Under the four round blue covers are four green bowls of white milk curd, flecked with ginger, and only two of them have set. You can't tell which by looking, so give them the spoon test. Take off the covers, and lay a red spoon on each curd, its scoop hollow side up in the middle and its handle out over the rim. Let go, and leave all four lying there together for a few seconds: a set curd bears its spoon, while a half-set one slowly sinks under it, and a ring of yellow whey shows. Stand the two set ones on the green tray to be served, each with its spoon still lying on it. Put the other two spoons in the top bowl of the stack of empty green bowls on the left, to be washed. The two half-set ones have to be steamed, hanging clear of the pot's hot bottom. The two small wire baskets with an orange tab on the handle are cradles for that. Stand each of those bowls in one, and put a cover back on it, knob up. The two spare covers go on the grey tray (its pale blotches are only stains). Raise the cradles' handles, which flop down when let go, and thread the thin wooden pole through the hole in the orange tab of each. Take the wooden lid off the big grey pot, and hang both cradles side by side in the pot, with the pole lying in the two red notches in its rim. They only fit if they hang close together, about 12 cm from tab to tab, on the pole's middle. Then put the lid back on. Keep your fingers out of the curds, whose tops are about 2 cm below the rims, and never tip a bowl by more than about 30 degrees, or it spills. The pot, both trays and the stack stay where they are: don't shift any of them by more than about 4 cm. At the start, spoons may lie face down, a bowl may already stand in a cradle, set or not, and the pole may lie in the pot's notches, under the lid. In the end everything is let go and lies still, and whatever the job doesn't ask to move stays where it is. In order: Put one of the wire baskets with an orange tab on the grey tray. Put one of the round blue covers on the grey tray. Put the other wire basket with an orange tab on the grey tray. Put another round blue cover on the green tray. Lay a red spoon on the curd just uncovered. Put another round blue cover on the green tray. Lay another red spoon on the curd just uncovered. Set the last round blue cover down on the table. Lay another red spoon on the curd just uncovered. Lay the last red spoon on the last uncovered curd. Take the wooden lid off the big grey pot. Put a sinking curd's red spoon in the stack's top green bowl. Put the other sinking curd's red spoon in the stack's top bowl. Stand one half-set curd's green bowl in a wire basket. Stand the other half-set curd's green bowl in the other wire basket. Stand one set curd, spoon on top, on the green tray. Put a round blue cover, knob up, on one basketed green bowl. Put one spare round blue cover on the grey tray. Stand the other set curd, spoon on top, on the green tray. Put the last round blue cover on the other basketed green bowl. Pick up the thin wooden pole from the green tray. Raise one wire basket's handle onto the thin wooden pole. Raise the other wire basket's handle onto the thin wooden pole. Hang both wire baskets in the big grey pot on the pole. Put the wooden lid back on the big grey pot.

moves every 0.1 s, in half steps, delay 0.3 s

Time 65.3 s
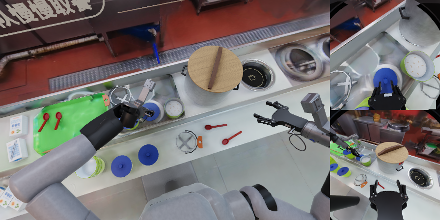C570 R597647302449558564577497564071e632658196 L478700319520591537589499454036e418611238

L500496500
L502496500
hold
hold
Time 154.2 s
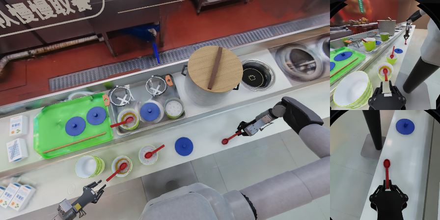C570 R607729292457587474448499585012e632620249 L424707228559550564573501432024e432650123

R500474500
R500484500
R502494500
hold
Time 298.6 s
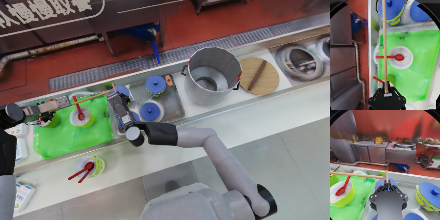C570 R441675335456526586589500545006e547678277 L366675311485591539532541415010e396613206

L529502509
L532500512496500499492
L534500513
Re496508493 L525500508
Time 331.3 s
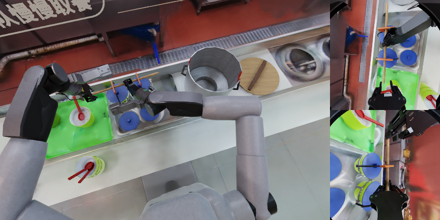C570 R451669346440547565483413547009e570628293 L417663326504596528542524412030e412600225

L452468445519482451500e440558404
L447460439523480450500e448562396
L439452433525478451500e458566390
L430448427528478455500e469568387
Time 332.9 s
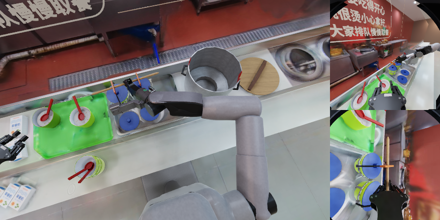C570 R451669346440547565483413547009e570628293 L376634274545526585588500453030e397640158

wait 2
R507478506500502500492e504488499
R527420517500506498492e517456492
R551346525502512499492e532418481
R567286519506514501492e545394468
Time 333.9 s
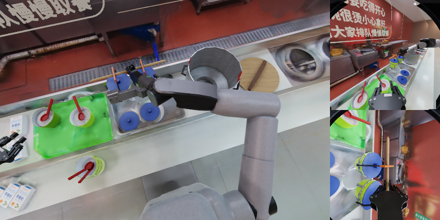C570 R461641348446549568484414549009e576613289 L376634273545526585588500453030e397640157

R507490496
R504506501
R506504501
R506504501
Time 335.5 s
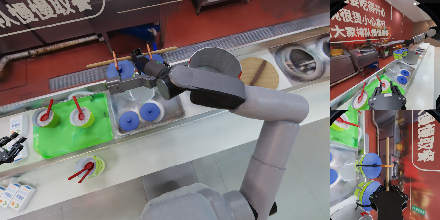C570 R471619345448547571488413548009e583603283 L376633273545526585588500453030e397640157

R525500506
R530498505500506500492
R529498507
R528498505502504500492
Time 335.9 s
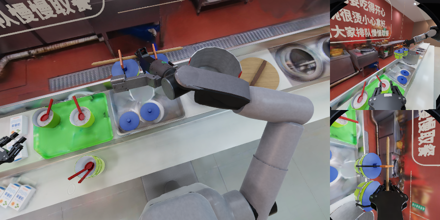C570 R475619346450547573490414549009e586603283 L376633273545526585588500453030e397640157

R529498507502506500492e522492487
R525498506e516488487
R527496507502504500492
R527496507500504500492
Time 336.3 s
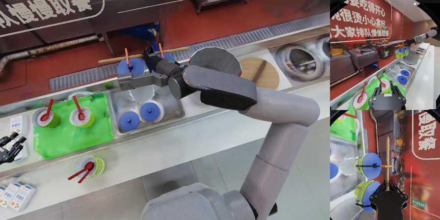C570 R481620348453547574492414550009e589603281 L376633273545526585588500453030e397640157

R529498507500506500492
R529498507
R529498507502506500492
R530498505
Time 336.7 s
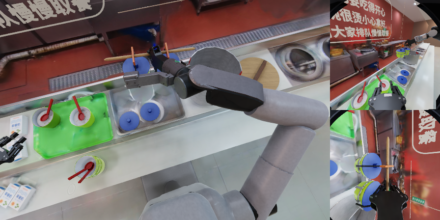C570 R487620349455547576493414550009e593602279 L376633273545526585588500453030e397640157

R530498505500504500492
R521498505e512490486
R519496505502504500492e512488486
R525494506502506499492
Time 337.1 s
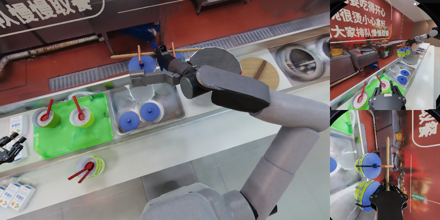C570 R493620350458547578495414550009e596602278 L376633273545526585588500453030e397640157

R529496507
R529498507500504500492
R529498507502506500492
R529498507502506500492
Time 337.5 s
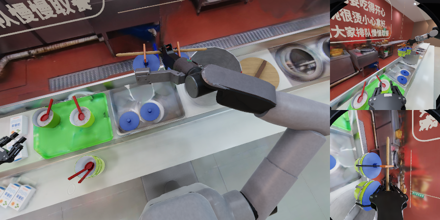C570 R497619351461547579497414550009e599601276 L376633273545526585588500453030e397640157

R529498507502506500492
R521498505
R520498503e512492486
R526498504500504500492e515490483
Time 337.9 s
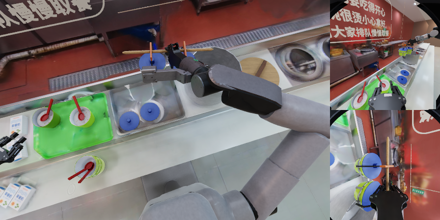C570 R503620352464547580499413550009e602602274 L376633273545526585588500453030e397640157

R531494508502506500492
R529494507502506500492
R529498507
R529498507500506500492
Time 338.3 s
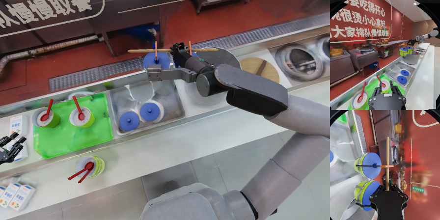C570 R508620353466547581500414550009e605601272 L376633273545526585588500453030e397640157

R529498507
R519498505
R521498505502504500492
R523498506e510492486
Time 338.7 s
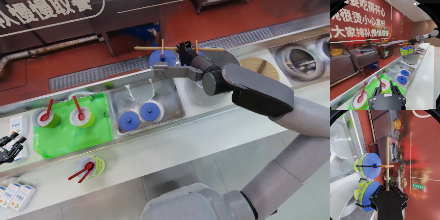C570 R514619355469547582502414550009e608602270 L376633273545526585588500453030e397640157

R529498507500506500492e511490482
R531494508500506498492
R530494505502506500492
R529498507
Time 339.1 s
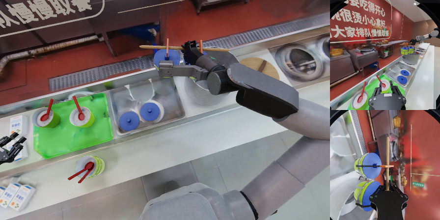C570 R519620356471547583504414550009e610602268 L376633273545526585588500453030e397640157

R529498507502506500492
R521498505
R519498505
R525498506500504498492
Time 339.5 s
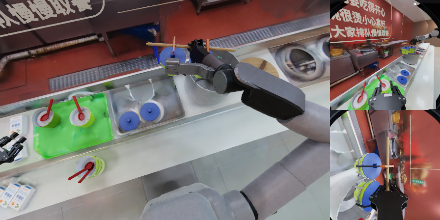C570 R525619357474547584506413550009e613602266 L376633273545526585588500453030e397640157

R529498507e510496486
R529496507500506500492
R529496507502506500492
R529496507502506500492
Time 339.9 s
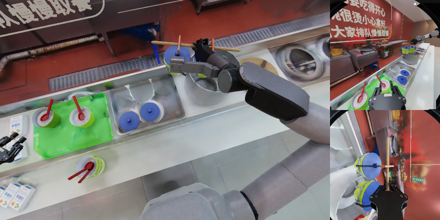C570 R530620358477547585507414550009e615603264 L376633273545526585588500453030e397640157

R532498506
R522498503500504500492
R519498505
R523498506500504500492
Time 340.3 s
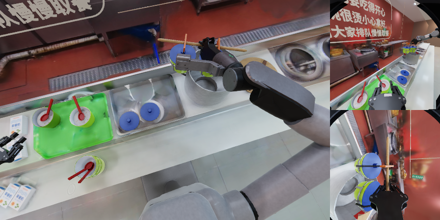C570 R536620359480547586509413549009e617603262 L376633273545526585588500453030e397640157

R529498507500506500492
R531496508502506500492
R531496508502506500492
R531498508500506500492
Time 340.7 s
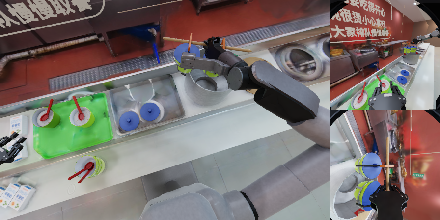C570 R541620360482547586510414550009e619605261 L376633273545526585588500453030e397640157

R529498507
R521496507502504500492e508516502
R521496507502504500492e507516504
R519500505500504500492
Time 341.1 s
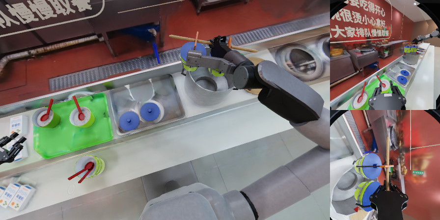C570 R547620361485547587512414549009e621606259 L376633273545526585588500453030e397640157

R521500505
R523496506500504500492
R521496505
R519498507502504500492
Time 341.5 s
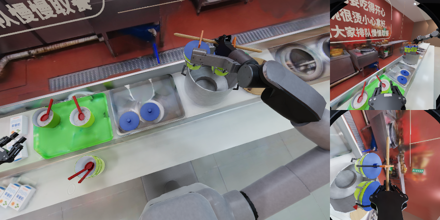C570 R551620362488547587513414549009e622608259 L376633273545526585588500453030e397640157

R517498506
R515496506502504499492
R514496503e503512505
R512498503e502514507
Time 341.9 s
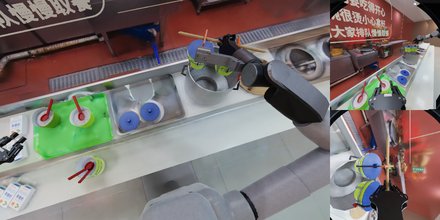C570 R555620363490547588515414548009e623610258 L376633273545526585588500453030e397640157

R510500502500502502492
R505500503
R505496503
R505496503
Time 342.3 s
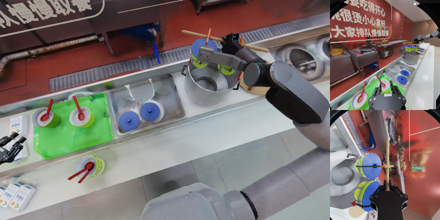C570 R558619363492547588515413547009e624611258 L376633273545526585588500453030e397640157

R508498502
R507496504500502500492
R505498503
R505498503
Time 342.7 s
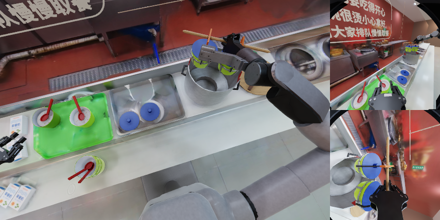C570 R559620364492547588516414548009e624612258 L376633273545526585588500453030e397640157

R506498501
R506496501
R505496503502502499492e500510506
R507498504e500510506
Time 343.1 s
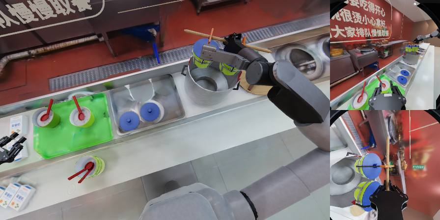C570 R560620364493547588517414548009e625612258 L376633273545526585588500453030e397640157

R503502503
R504502501
R504500501
hold
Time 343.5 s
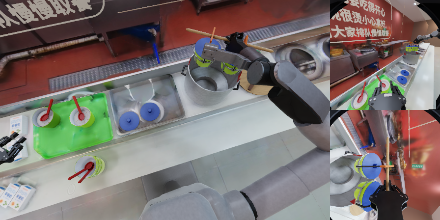C570 R562619364494547588517413547009e625614258 L376633273545526585588500453030e397640157

hold
hold
hold
hold
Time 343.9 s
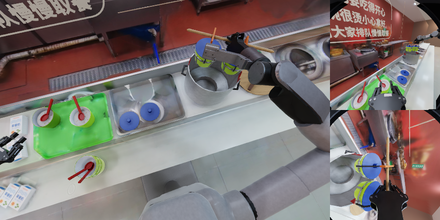C570 R563619364494547588517413547009e625614258 L376633273545526585588500453030e397640157

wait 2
R498510500
R500522500
R500534500498502500492
R500530500
R498528500
R500530500
R500536498
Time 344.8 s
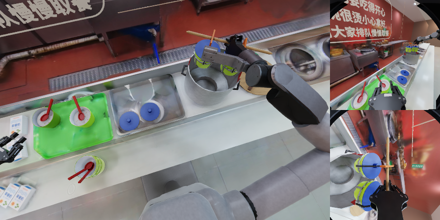C570 R563623365494546588516413547009e626616258 L376633273545526585588500453030e397640157

R500538498
R500536498
R502536499
R502536499
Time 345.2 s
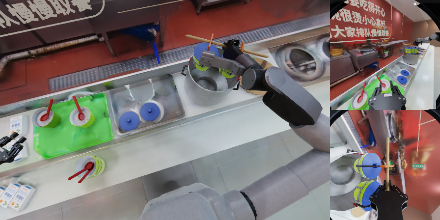C570 R562628365494546588516413547009e627618258 L376633273545526585588500453030e397640157

R500526498
R500526498
R500528498
R500534498
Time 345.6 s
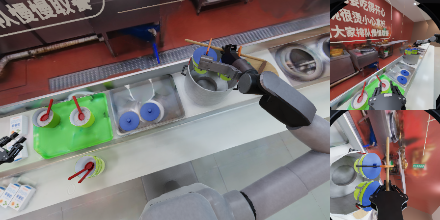C570 R562634365494547588516413547009e627620257 L376633273545526585588500453030e397640157

R500536498
R500536498
R500538498
R500536498
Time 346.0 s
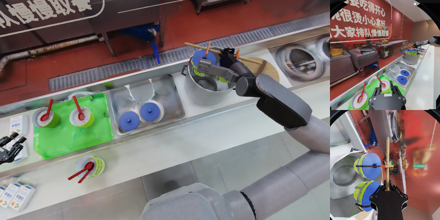C570 R562639365494546588516413547009e628622257 L376633273545526585588500453030e397640157

R500532498
R500532498
R500532498
R499536498
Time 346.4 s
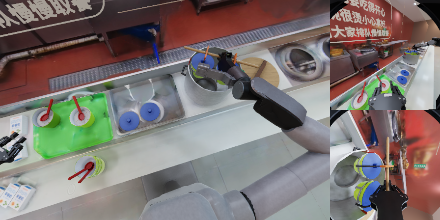C570 R562645365495546588517413547009e629624257 L376633273545526585588500453030e397640157

R499536498
R499536498
R501536496
R499536496
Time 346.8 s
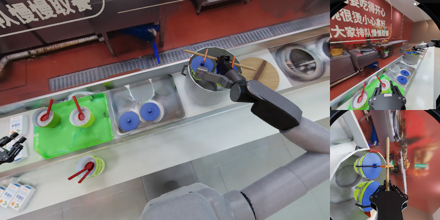C570 R563650365495546588517413547009e629625257 L376633273545526585588500453030e397640157

R499524498
R499524498
R499526498
R499536498
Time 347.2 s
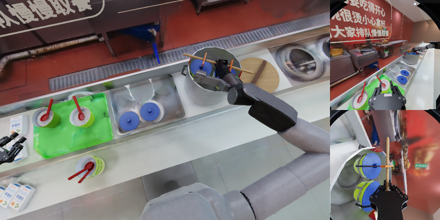C570 R563656365495547588517413547009e629627257 L376633273545526585588500453030e397640157

R499536498500502502492
R500530498
R501530496
R501530496
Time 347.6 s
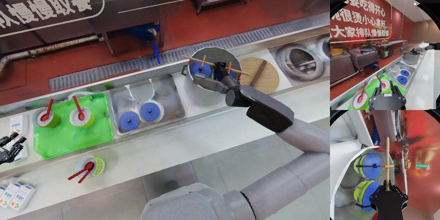C570 R563661365495546589517413546010e629628257 L376633273545526585588500453030e397640157

R499526496
R499522498
R499520498
R499516498498500500522
